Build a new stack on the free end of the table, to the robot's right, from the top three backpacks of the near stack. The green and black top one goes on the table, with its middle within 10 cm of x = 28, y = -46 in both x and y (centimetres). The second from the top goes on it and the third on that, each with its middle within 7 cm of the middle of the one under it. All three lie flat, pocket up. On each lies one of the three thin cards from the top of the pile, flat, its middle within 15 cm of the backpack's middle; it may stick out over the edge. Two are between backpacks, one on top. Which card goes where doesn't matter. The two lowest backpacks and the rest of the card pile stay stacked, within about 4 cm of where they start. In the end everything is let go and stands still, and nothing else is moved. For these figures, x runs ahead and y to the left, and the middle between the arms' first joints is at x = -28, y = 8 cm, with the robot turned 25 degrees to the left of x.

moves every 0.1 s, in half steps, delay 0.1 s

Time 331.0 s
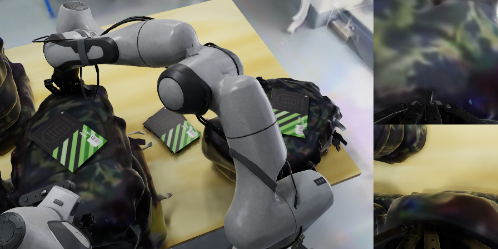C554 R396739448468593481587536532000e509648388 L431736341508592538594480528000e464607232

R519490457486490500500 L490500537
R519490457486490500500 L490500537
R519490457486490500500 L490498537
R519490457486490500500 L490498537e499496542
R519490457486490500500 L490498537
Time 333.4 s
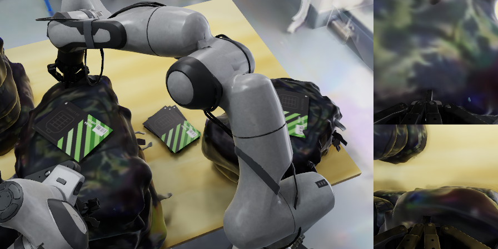C554 R402726450468593480588537530000e514641386 L437724344513594532594478526000e470608226

R520478415482486498500 L469454554508492505500e507498512
R520478415483486496500 L469452554508494505500
R520478415483486496500 L469452554508494505500e505498511
R520478415483486496500 L469452554508494505500e505498511
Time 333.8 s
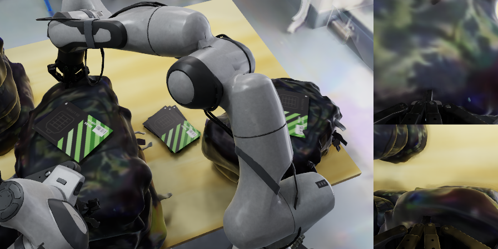C554 R402725450467592480588537530000e514641386 L437725343513594532594478527000e471608226

R522480416483486496500 L469452554509494504500e505498511
R522480416483488496500 L471452555511494505500e505498511
R548480431483492496500 L482452564511498505500
R575480444483496496500 L493450577511502505500
R591478452484500499500 L501450587511506505500
R604476458484502499500 L508452596509510504500
R610474457486504500500 L514456603509512504500
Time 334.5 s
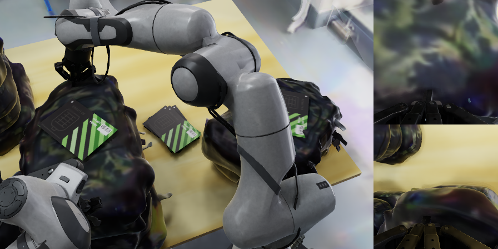C554 R410726454467592480589537526000e518638386 L439723346513594532595479524000e470608227

R602476450487502498500 L515460601509512501500
R600476446487502498500 L517462605509514501500
R598478445487502498500 L519460606509514501500
R593480442486502500500 L516458606510512499500
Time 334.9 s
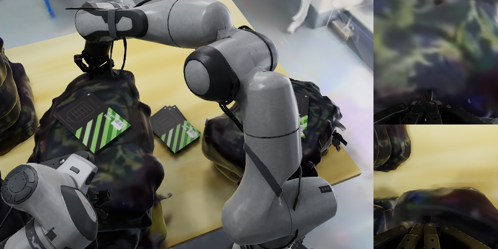C554 R423725460465592483591538519000e525634385 L444724350515594530596480517000e469607231

R596482441486502500500 L518456610512514500500
R599484441486504500500 L521456614512514500500
R593484439486502500500 L521456614512512500500
R593484439484502499500 L524456616512514500500
